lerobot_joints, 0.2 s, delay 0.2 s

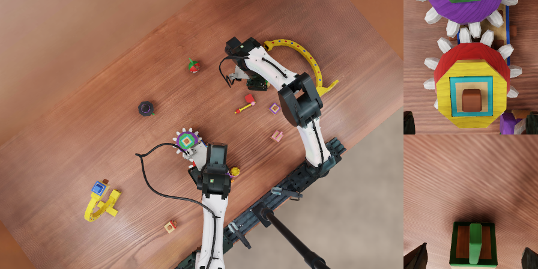R joints -2 135 102 -78 19 -39, 360 -313 35, -35 -32 -88, 66 -75 1, 65. L joints -43 90 67 -57 -9 -36, 248 57 145, 25 -1 -97, -10 -100 -2, 67. Camera 253 65 1273, 7 -6 -100, -61 -79 0
{"right_j1.pos": -1.8, "right_j2.pos": 134.6, "right_j3.pos": 102.0, "right_j4.pos": -77.9, "right_j5.pos": 19.1, "right_j6.pos": -39.3, "right_grip.pos": 71, "left_j1.pos": -43.1, "left_j2.pos": 90.0, "left_j3.pos": 67.4, "left_j4.pos": -57.2, "left_j5.pos": -9.5, "left_j6.pos": -36.1, "left_grip.pos": 73}

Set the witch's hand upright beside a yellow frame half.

{"right_j1.pos": -2.1, "right_j2.pos": 135.8, "right_j3.pos": 101.5, "right_j4.pos": -77.7, "right_j5.pos": 19.7, "right_j6.pos": -39.4, "right_grip.pos": 70, "left_j1.pos": -43.1, "left_j2.pos": 90.0, "left_j3.pos": 67.4, "left_j4.pos": -57.2, "left_j5.pos": -9.5, "left_j6.pos": -36.1, "left_grip.pos": 73}
